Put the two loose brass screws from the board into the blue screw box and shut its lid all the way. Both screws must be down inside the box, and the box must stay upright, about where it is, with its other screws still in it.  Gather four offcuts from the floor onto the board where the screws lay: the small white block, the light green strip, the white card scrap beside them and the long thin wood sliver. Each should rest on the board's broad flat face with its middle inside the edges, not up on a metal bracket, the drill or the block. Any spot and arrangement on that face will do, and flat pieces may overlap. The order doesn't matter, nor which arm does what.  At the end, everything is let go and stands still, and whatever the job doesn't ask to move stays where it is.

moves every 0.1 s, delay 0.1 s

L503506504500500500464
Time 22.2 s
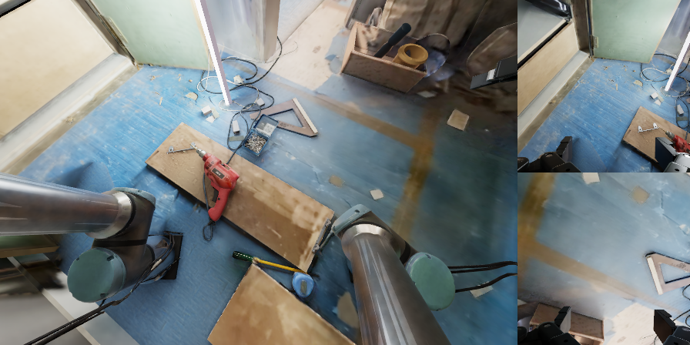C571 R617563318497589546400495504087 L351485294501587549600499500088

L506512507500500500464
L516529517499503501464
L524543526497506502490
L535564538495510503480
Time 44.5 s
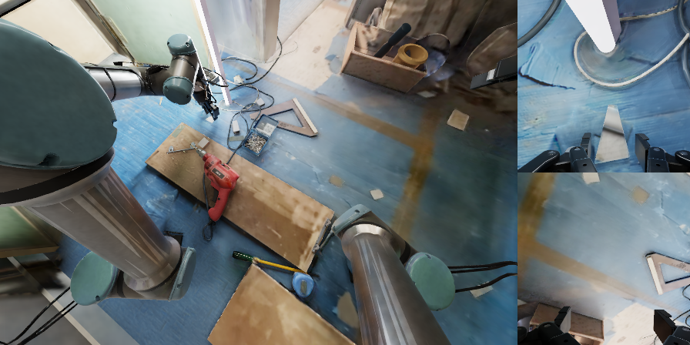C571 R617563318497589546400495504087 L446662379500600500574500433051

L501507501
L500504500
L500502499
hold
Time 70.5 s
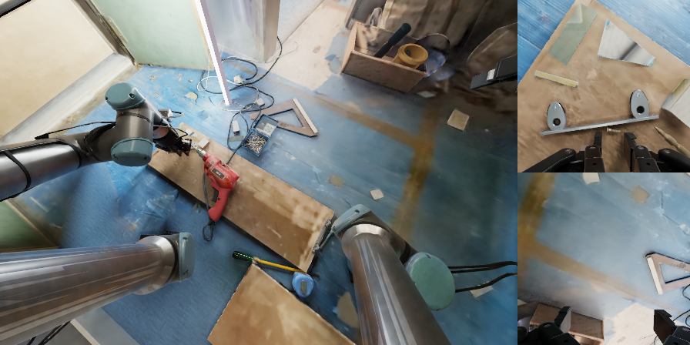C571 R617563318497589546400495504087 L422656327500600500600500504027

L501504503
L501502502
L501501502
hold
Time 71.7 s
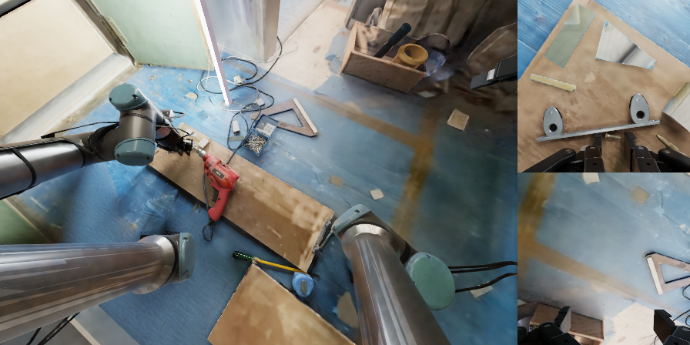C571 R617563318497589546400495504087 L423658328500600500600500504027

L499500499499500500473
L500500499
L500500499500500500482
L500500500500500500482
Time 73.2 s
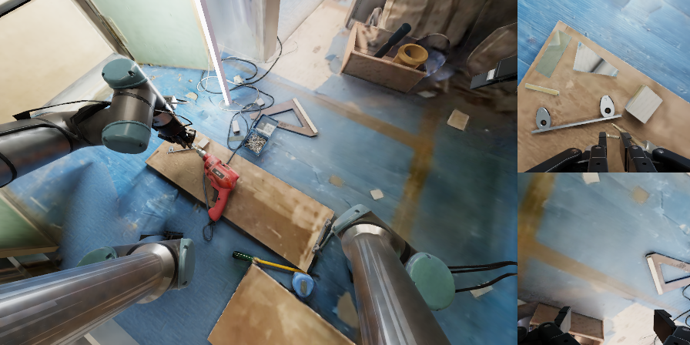C571 R617563318497589546400495504087 L431644329500600500600500500018

L617496522500509500490
L620498522500509500490
L622500522500509500490
L617500521500508500490
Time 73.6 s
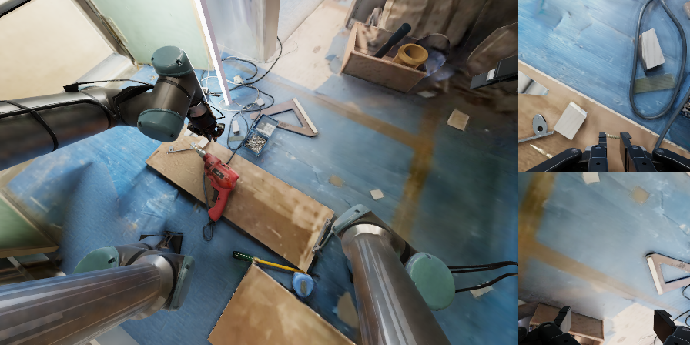C571 R617563318497589546400495504087 L461642336500600500600500492018

L612501520500508500490
L597505517500507500490
L583510514500506500490
L559514509500505500490
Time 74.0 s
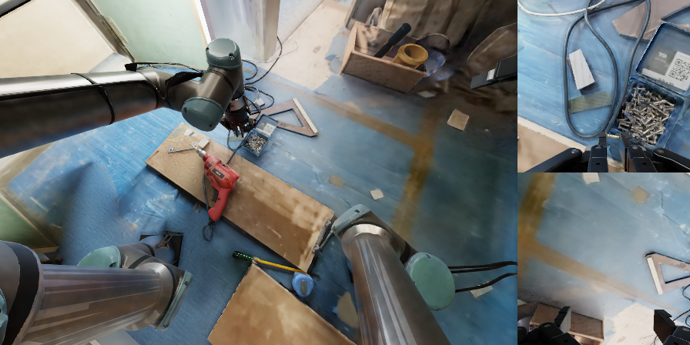C571 R617563318497589546400495504087 L487642341500600500599500485018

L539517506500504500490
L523514503
L512509502
L506505501
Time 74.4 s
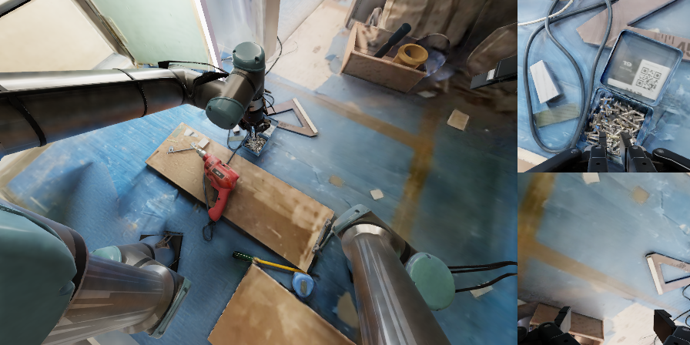C571 R617563318497589546400495504087 L498645343500600500598500482018

L503503500
L502501500
hold
hold
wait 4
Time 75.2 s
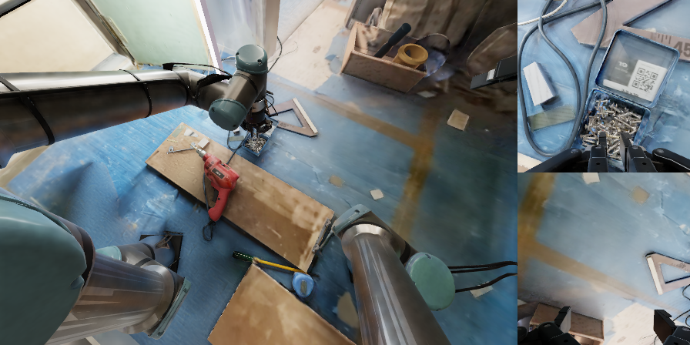C571 R617563318497589546400495504087 L499646343500600500598500481018

L499506502
L497512505
L496524506
L495534506
L495534504
L496531503
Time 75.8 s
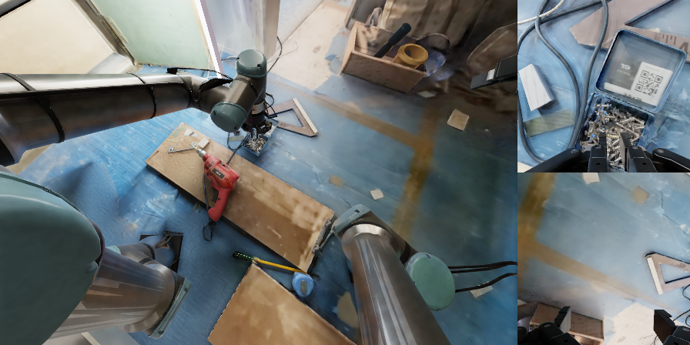C571 R617563318497589546400495504087 L499651344500600500598500481018

L497522501
L498515501
L498510500500500500514
L498506500500500500511
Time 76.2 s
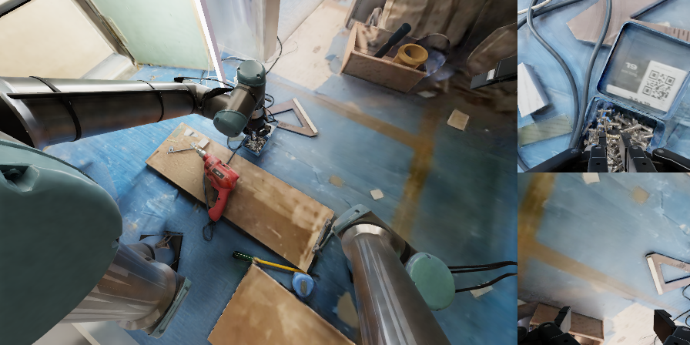C571 R617563318497589546400495504087 L499657345500600500598500481018

L498504500500500500511
L499502499500500500511
L499502499500500500505
hold
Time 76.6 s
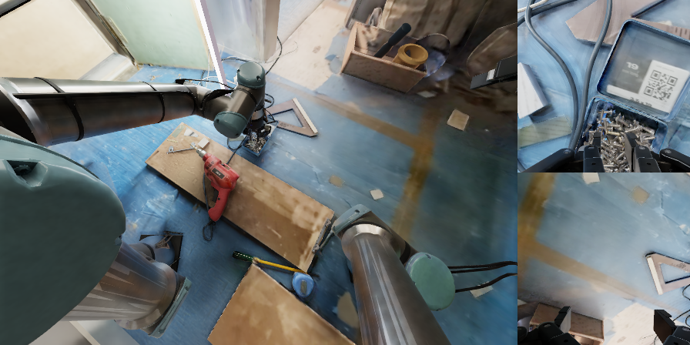C571 R617563318497589546400495504087 L499658345500600500598500481029

hold
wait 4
L500492501
L500484501
L501464502498502501500
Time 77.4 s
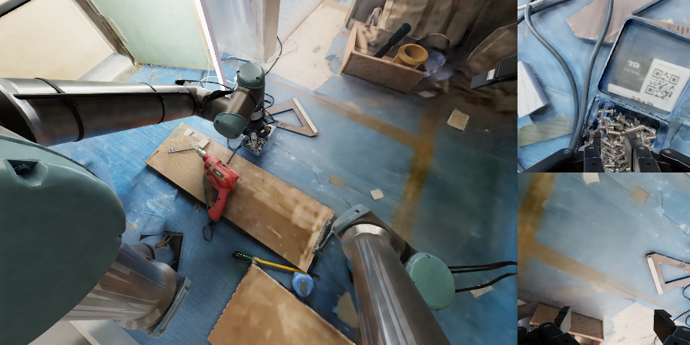C571 R617563318497589546400495504087 L498658345500600500598500481029

L502445504496504501500
L512440518493507502471
L520441530491510503471
L535455552489513504471
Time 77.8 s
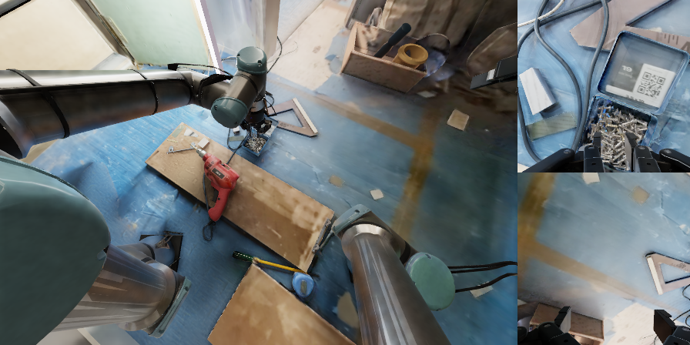C571 R617563318497589546400495504087 L499648346499600497598501478029

L547469568487515505490
L553481576487515505486
L555488578487515505500
L547502567488515505500
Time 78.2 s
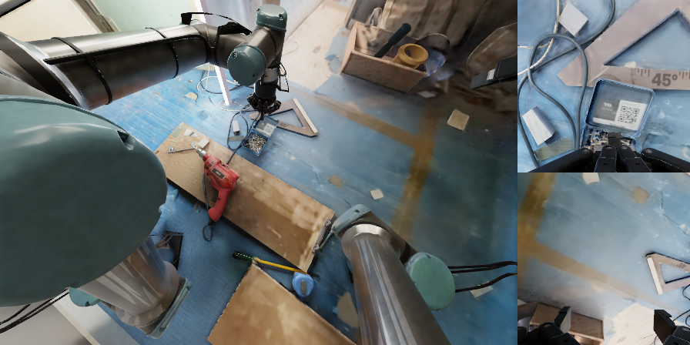C571 R617563318497589546400495504087 L509639361494599487594501467000

L540514556488514505500
L525535533488514504500
L512552514489514504500
L503558499491510503500
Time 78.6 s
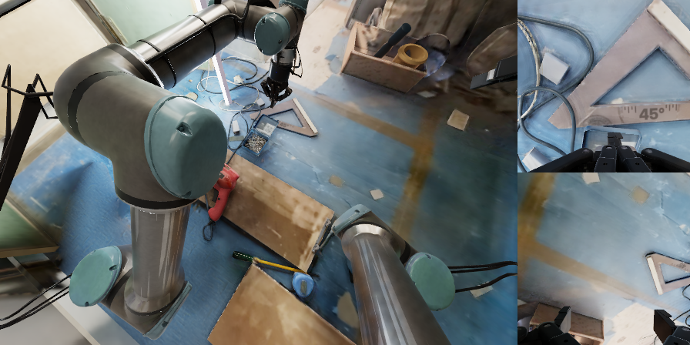C571 R617563318497589546400495504087 L518642376488597478590501456000

L497560491494507502500
L496549489497504501500
L496539490498502501500
L497526493
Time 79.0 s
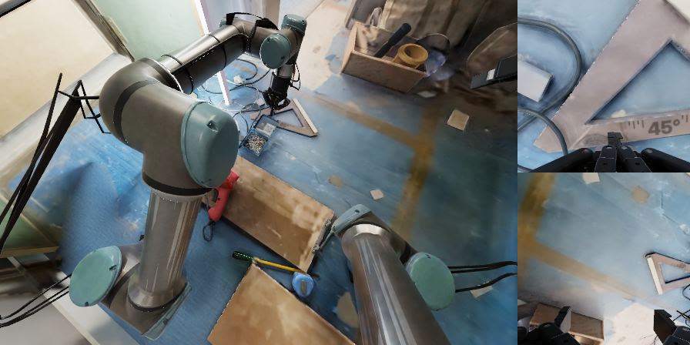C571 R617563318497589546400495504087 L518655375485595474587500450000

L499515495
L500508497
L501504498
L501502499
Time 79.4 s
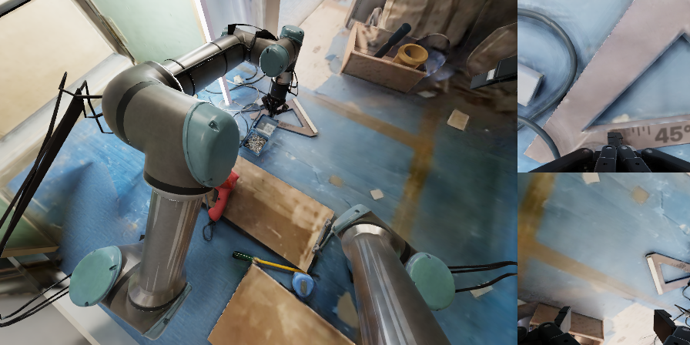C571 R617563318497589546400495504087 L517660374484595473586500449000

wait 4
L499494498
L497489496
L496482494
L496474493
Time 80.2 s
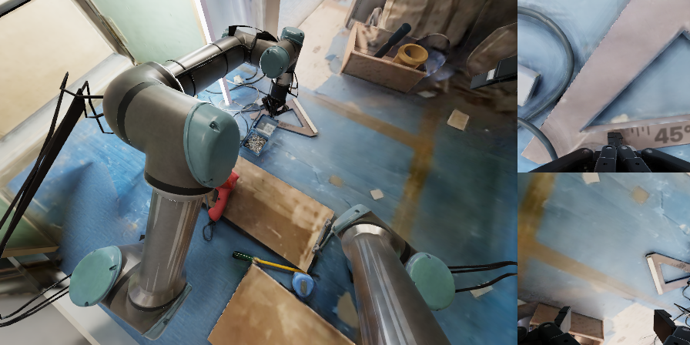C571 R617563318497589546400495504087 L517660373484595473586500449000

L494469491
L493465489
L489463483
L486462478
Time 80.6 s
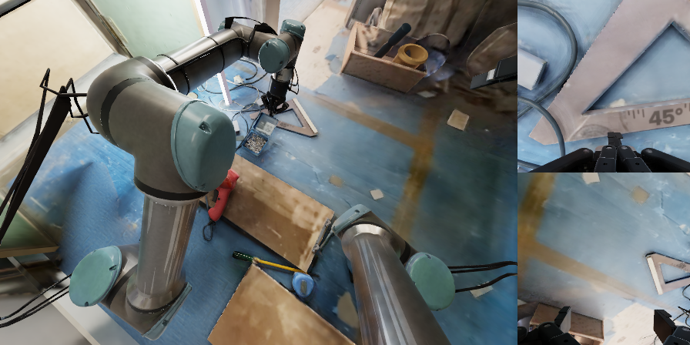C571 R617563318497589546400495504087 L516654371484595473586500449000

L484463474505500497500
L482465473510500494500
L480469470515500491500
L478473467517500490500
